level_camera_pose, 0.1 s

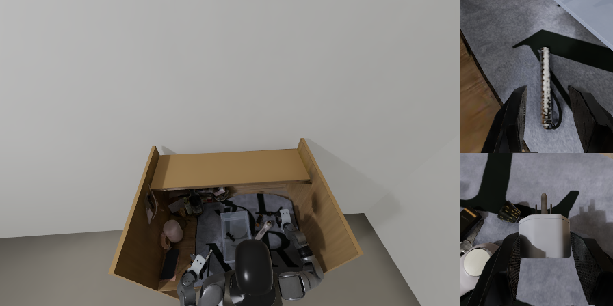R 282 1037 451, -8 64 76, 99 -3 13, 39. L -151 1042 226, 31 67 67, 86 10 -50, 35. Camera 1111, -1 72 69, 100 2 0
R571759363492564576599497513039 L462761307531567567586510450035

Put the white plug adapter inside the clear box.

R562757362486566574598496522000 L462761307531567567586510450036
